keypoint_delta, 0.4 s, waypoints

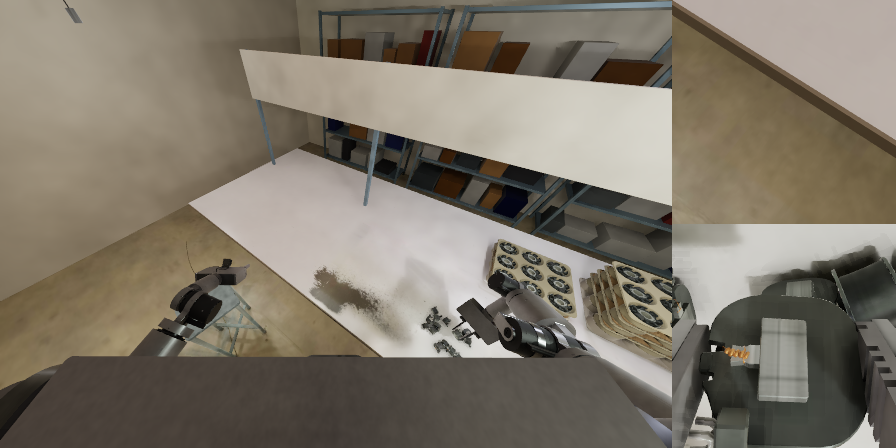R 524 889 214, -38 91 -17, 43 1 -90, 32. L -421 719 430, 1 66 75, 100 -1 -1, 78. Base. Camera 972, 0 72 69, 100 -1 0

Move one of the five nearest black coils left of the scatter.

R493477491514500468487499526 L501508501496500499505499500 B500500499
